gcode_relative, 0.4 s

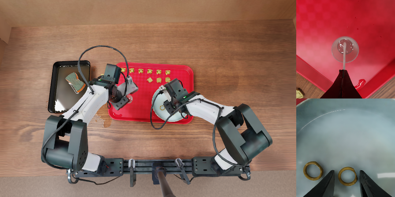R 280 -72 24, 27 16 -95, 55 -83 2, 33. L 292 154 67, 12 -16 -98, -79 -61 0, 1. Camera 15 30 928, 31 1 -95, -2 -100 -1

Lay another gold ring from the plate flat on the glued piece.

T1 G91 G1 X0.0 Y0.0 Z0.0 A0.0 B0.0 C0.0 S34.7
T2 G91 G1 X0.7 Y-0.5 Z-0.3 A0.0 B0.3 C0.0 S0.0
